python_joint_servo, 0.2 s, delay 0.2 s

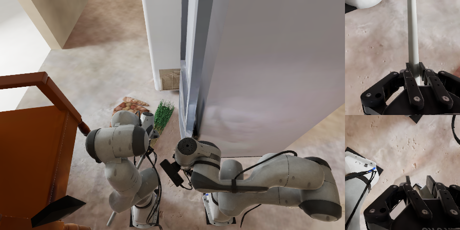R joints 76 -64 -7 -165 -9 103 129, 107 -6 290, 7 2 -100, 80 60 6, 38. L joints 34 4 -35 -156 17 131 9, 273 252 39, -43 20 -88, 41 91 0, 21. Camera -176 39 1238, 54 0 -84, -3 -100 -2
right.servo_j([1.325, -1.114, -0.117, -2.878, -0.164, 1.796, 2.246])
right.gripper.move(0.038)
left.servo_j([0.597, 0.072, -0.613, -2.722, 0.301, 2.283, 0.163])
left.gripper.move(0.021)

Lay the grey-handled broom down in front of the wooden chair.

left.servo_j([0.586, 0.127, -0.609, -2.712, 0.363, 2.293, 0.113])
left.gripper.move(0.000)
